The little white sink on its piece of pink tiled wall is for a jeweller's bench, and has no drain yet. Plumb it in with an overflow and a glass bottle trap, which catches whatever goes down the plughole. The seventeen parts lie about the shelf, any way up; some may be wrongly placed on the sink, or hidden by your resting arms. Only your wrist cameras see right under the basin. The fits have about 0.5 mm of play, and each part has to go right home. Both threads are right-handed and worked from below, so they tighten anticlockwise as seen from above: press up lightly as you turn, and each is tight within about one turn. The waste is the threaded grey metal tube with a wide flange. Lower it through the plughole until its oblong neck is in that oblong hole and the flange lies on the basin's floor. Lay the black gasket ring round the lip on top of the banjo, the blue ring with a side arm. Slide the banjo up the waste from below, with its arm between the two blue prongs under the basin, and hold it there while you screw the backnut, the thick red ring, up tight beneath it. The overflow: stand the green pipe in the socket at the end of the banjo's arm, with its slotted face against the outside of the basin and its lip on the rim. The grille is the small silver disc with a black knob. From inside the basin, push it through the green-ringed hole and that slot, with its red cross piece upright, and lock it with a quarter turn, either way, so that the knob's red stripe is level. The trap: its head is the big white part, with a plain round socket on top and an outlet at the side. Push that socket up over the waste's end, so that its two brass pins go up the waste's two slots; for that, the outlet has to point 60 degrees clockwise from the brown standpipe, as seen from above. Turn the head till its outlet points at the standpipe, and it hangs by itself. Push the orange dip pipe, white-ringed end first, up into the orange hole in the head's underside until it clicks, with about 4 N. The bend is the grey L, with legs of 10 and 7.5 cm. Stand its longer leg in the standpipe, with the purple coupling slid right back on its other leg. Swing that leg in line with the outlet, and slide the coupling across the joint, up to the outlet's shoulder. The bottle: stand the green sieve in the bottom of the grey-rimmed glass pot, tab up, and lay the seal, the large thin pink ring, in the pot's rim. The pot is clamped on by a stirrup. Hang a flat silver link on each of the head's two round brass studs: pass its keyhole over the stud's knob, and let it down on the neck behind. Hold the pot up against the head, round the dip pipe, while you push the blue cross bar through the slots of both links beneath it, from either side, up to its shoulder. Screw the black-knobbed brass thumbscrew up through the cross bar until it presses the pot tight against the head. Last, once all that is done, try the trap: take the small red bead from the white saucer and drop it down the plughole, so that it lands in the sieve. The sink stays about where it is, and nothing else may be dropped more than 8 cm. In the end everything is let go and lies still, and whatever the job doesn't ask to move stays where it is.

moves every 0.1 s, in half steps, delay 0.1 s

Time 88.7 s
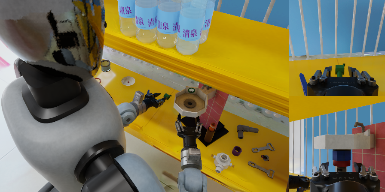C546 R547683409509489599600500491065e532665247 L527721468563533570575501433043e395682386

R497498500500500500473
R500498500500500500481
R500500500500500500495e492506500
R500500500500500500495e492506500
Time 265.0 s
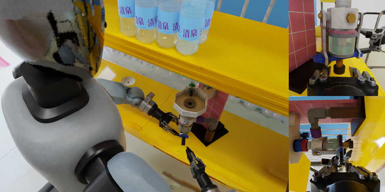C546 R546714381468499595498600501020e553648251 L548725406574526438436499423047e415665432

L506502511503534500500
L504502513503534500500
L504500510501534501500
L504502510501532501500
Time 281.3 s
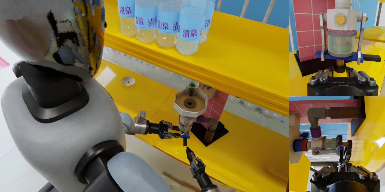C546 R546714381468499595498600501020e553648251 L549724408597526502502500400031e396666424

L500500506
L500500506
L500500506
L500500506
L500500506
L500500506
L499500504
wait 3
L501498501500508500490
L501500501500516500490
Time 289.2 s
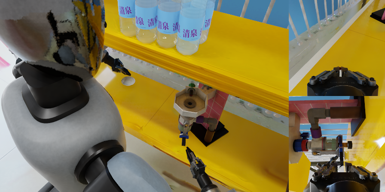C546 R546714381468499595498600501020e553648251 L483714505577563497495502400007e378621444

L588428467504504468500
L589424454506504466500
L587422440504506468500
L580422430504506470500
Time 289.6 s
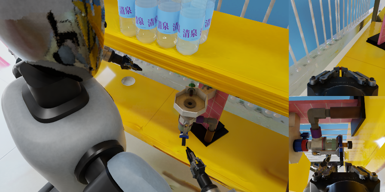C546 R546714381468499595498600501020e553648251 L501699497590543497494507400007e378621443

L574422421504506473500
L569424410503508475500
L563428401503508477500
L560430399503508480500
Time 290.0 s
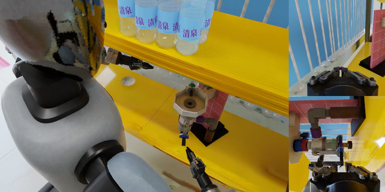C546 R546714381468499595498600501020e553648251 L515683482597526496493511401007e376619443

L557434390503510483500
L553436389502510484500
L547440383499510487500
L546444382499508490500
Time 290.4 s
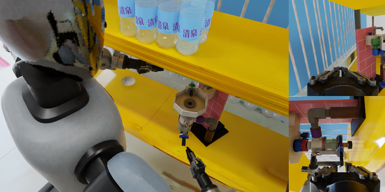C546 R546714381468499595498600501020e553648251 L526671460598515491488514402007e376619443

L545452377499508493500
L545456374497510494500e503534494
L545464374494510497500e509548492
L543468379493510499500
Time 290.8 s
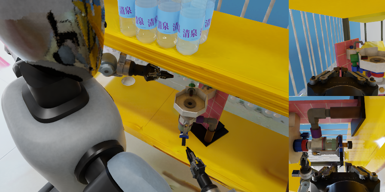C546 R546714381468499595498600501020e553648251 L535664437598513485484512402007e377624442

L542480386493510501500
L542490394493508504500
L539502411490506507500
L536508422489506508500
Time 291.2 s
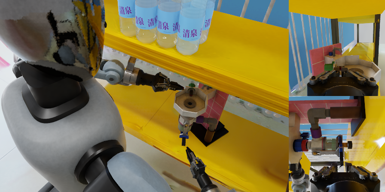C546 R546714381468499595498600501020e553648251 L544663416597516479478506403007e382635440

L527516445493504510500
L522516459494504508500
L513508482
L506500494
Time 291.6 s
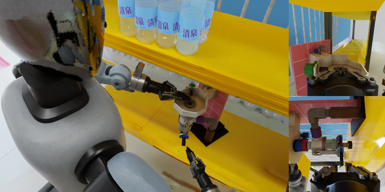C546 R546714381468499595498600501020e553648251 L548665407595520476476500403007e387643440

hold
hold
hold
L500502500500500500510
L500502500500500500510
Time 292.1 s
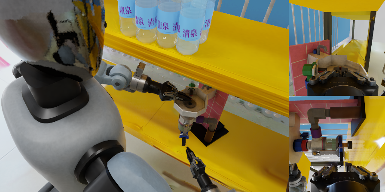C546 R546714381468499595498600501020e553648251 L548666407595520476476500403009e387644440

L500500500500500500508
hold
hold
hold
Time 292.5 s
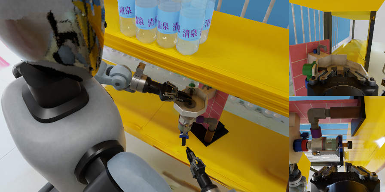C546 R546714381468499595498600501020e553648251 L548666407595520476476500403016e387644440

hold
hold
hold
hold
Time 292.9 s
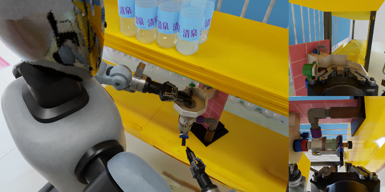C546 R546714381468499595498600501020e553648251 L548666407595520476476500403016e387643440

hold
L487486504
L473474507
L460456511
